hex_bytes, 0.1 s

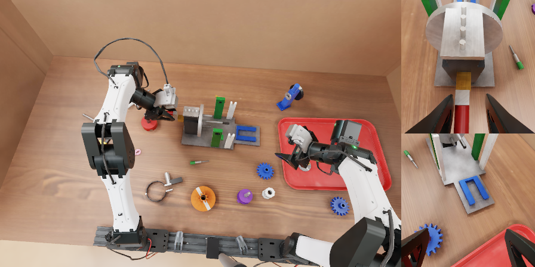R 295 720 273, -58 67 46, 52 -13 85, 83. L -92 739 395, 70 71 -9, -9 -4 -100, 36. Camera 868, 1 92 40, 100 -2 0

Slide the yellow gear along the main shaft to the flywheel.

7BC83D81782772F79F2218127FA79986283D7AB9CD
